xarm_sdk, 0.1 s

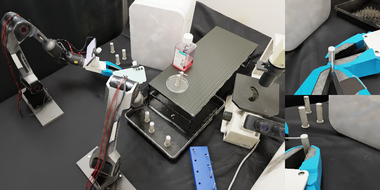R 423 78 19, 54 75 -38, 81 -58 0, 11. L 390 103 54, 68 -57 -46, -64 -77 0, 3. Camera -108 -562 904, 44 44 -79, 71 -71 0
right.set_servo_cartesian([423.2, 78.2, 18.9, -179.8, -67.6, 54.3])
right.set_gripper_position(66)
left.set_servo_cartesian([390.2, 103.1, 54.2, -179.5, -62.6, -40.5])
left.set_gripper_position(16)

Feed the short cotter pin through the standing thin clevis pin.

right.set_gripper_position(0)
left.set_servo_cartesian([389.5, 102.5, 54.5, -181.1, -61.6, -37.3])
left.set_gripper_position(0)
